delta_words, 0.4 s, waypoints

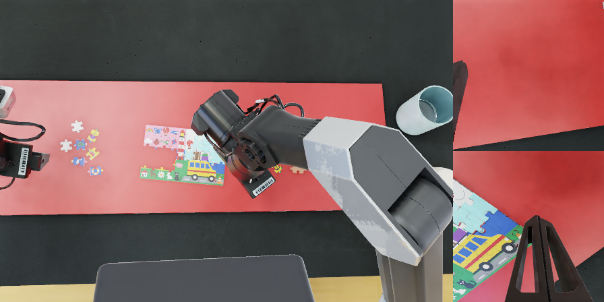R 89 808 126, -2 100 1, 62 2 -79, 1. L -281 769 146, 5 96 27, 99 -1 -16, 95. Camera 852, 8 98 19, 100 -8 0

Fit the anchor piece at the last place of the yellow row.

R right 42 up 3 away 3 tipaway 2 ccw 47 tipright 2 open 1 L right 0 tipaway 0
